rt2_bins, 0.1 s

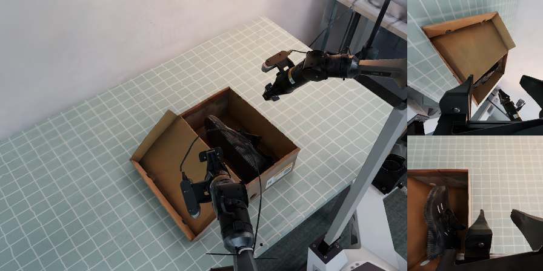R 359 -160 170, 51 0 -86, 2 -100 1, 58. L 206 191 216, 61 -33 -72, 70 -20 68, 96. Camera -192 521 1042, 49 -37 -79, -60 -80 0

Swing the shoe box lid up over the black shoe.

0 129 138 126 128 128 128 106 124 130 125 119 127 134 6
